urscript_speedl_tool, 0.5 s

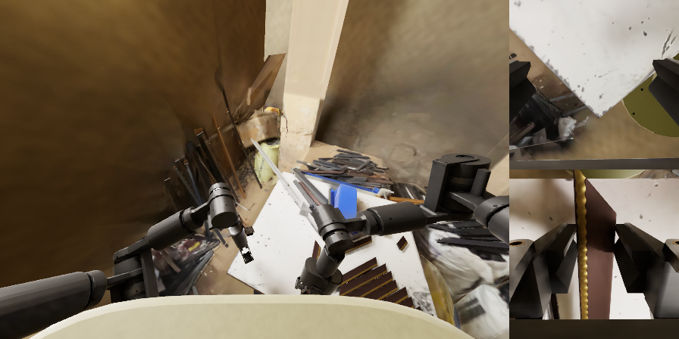R 192 692 199, 0 100 0, -90 0 43, 27. L -34 645 337, 16 98 7, 40 0 -92, 78. Base. Camera 840, 0 60 80, 100 -1 0

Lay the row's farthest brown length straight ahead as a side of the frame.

speedl(in_tool([-0.021, 0.004, 0.037, -0.01, -0.01, -0.01]), a=5) # right
rq_move(197) # right
speedl(in_tool([0.000, 0.000, 0.000, 0.00, 0.00, 0.00]), a=5) # left
rq_move(0) # left
set_base([0.000, 0.000, 0.000])
